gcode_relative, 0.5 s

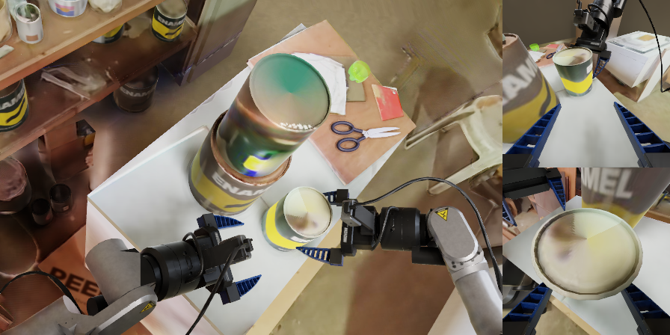R 420 -137 37, 2 78 -62, 100 -2 1, 102. L 321 1 79, 44 -79 -42, -87 -49 0, 102. Camera 89 239 938, 42 -23 -88, 15 -94 31

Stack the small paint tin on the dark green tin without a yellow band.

T1 G91 G1 X-23.2 Y16.6 Z-1.1 A2.2 B-0.1 C1.8 S102.2
T2 G91 G1 X0.0 Y0.0 Z0.0 A0.0 B0.0 C0.0 S102.2
